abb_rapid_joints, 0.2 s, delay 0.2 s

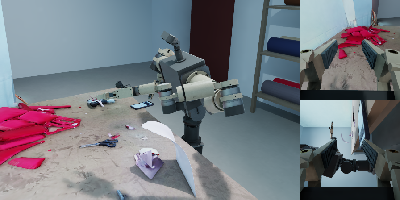R joints 48 -37 74 74 -8 89 -80, 162 -451 50, 46 89 0, 0 0 -100, 48. L joints -83 28 71 -102 -13 -24 -84, 664 358 363, 69 -67 -28, -72 -67 -18, 46. Base. Head -8 58. Camera 877 1623 808, -31 -89 -34, -94 33 0
T_ROB_R: MoveAbsJ [48.4,-36.7,74.1,74.0,-8.3,89.1,-80.2], vmax, fine, tool0;
T_ROB_R: g_MoveTo 47.6;
T_ROB_L: MoveAbsJ [-82.9,28.4,71.5,-101.9,-12.6,-23.7,-84.5], vmax, fine, tool0;
T_ROB_L: g_MoveTo 45.5;
Set_base [0.0,0.0,0.0];
Set_head [-7.8,58.0];

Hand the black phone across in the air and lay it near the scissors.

T_ROB_R: MoveAbsJ [53.5,-38.2,70.8,73.5,-9.0,86.2,-79.3], vmax, fine, tool0;
T_ROB_R: g_MoveTo 47.8;
T_ROB_L: g_MoveTo 45.1;
